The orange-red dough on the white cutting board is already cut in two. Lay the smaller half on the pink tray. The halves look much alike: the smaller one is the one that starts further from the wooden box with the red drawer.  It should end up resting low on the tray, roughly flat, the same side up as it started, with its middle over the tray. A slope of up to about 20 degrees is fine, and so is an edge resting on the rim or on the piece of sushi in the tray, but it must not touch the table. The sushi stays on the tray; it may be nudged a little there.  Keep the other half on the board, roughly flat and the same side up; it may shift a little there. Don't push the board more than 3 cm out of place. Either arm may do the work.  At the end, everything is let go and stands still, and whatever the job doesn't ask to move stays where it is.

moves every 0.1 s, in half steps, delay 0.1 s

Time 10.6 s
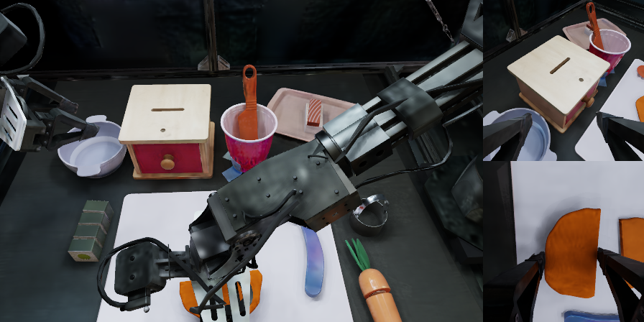C550 R491623296485599504486494599056 L444591349564557552434506575064

R543472587500544498500
R560470612500558496500
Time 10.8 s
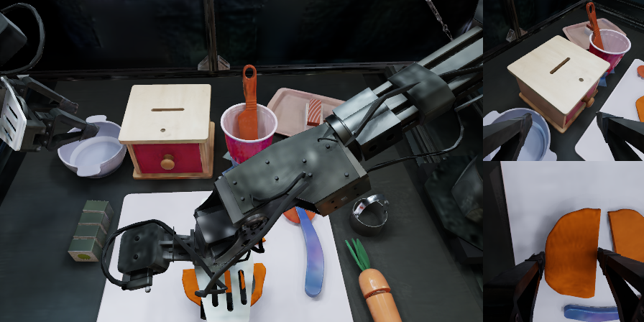C550 R493619302485599505499495600056 L444591349564557552434506575064

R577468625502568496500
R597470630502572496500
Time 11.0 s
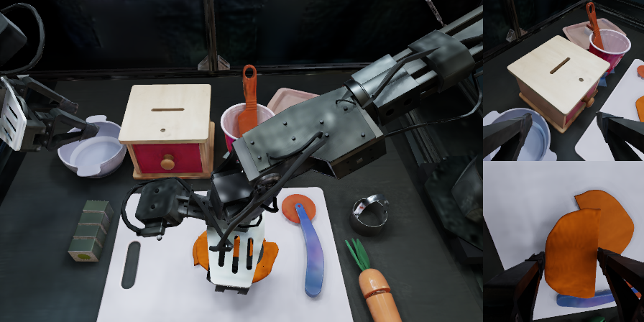C550 R499615312485599508520495598055 L444591349564557552434506575064

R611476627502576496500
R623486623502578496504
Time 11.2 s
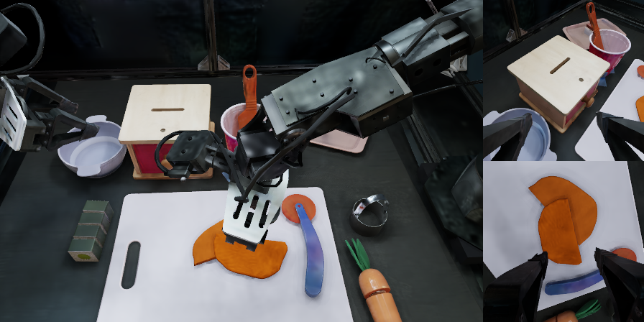C550 R510610326487598512548496588048 L444591349564557552434506575064

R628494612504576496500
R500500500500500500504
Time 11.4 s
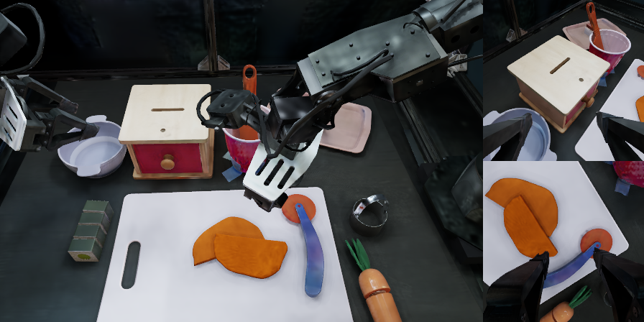C550 R517608333488598515564496577045 L444591349564557552434506575064

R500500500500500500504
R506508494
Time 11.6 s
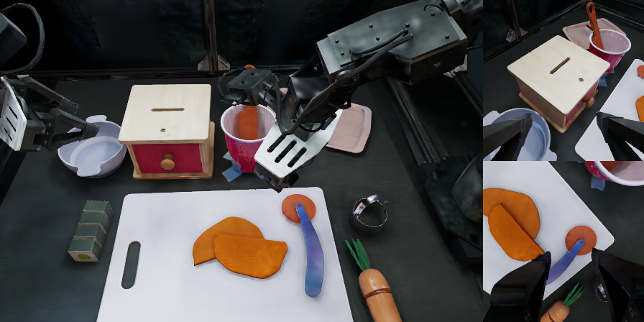C550 R515606332485598514560498580041 L444591349564557552434506575064

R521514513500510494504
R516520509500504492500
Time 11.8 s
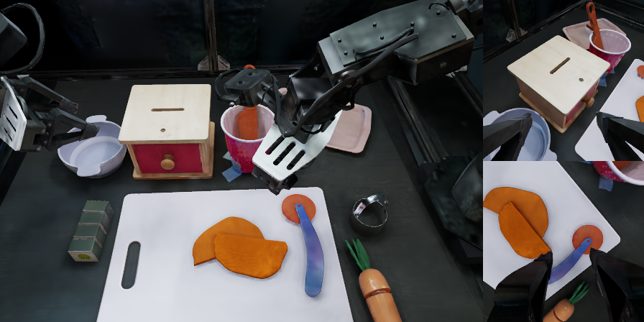C550 R515605332484598514563499578037 L444591349564557552434506575064

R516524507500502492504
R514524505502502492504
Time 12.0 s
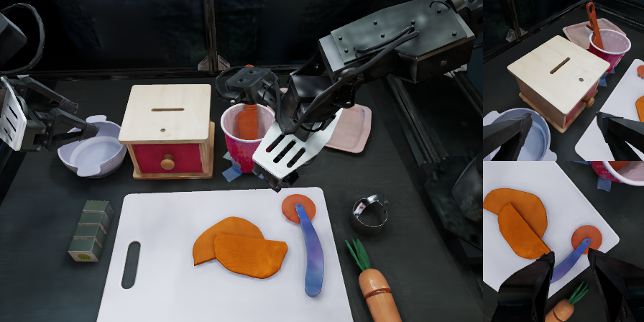C550 R515605333484598514563499578034 L444591349564557552434506575064

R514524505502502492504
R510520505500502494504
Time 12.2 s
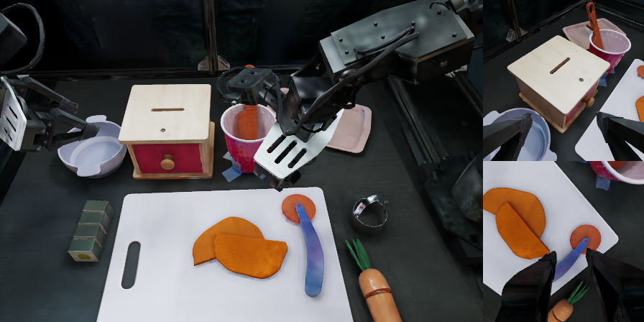C550 R516606333485598514563498577029 L444591349564557552434506575064

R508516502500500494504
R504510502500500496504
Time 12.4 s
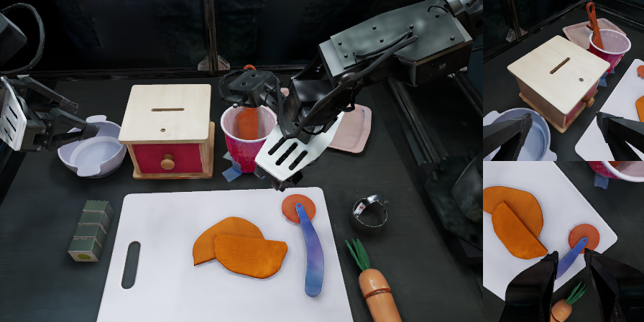C550 R517607333487598515564497577025 L444591349564557552434506575064

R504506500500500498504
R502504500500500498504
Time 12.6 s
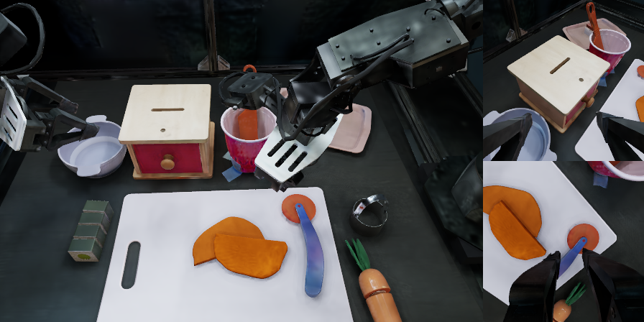C550 R517608333487598515564497577020 L444591349564557552434506575064

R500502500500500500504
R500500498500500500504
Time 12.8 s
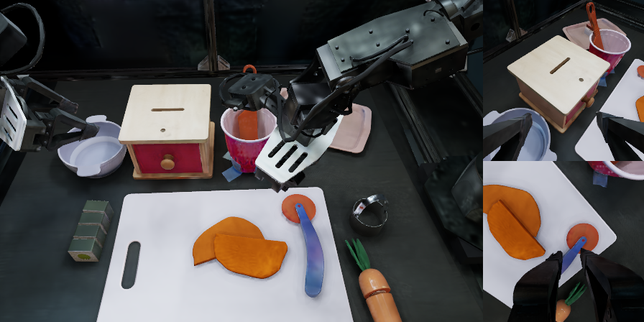C550 R517608333488598515564496577015 L444591349564557552434506575064

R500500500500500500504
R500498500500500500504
